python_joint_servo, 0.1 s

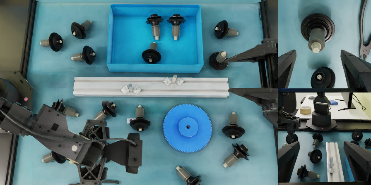R joints 0 -55 73 -3 -20 1, -1 -188 293, -1 100 5, 100 0 3, 61. L joints -25 8 17 0 63 -23, -161 125 109, 0 -2 -100, -100 4 0, 57. Camera -184 3 801, 27 3 -96, 1 -100 -2
right.servo_j([0.000, -0.964, 1.272, -0.052, -0.348, 0.026])
right.gripper.move(0.061)
left.servo_j([-0.442, 0.135, 0.304, 0.001, 1.100, -0.406])
left.gripper.move(0.057)

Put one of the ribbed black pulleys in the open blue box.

left.servo_j([-0.437, 0.198, 0.358, -0.002, 1.010, -0.392])
left.gripper.move(0.056)
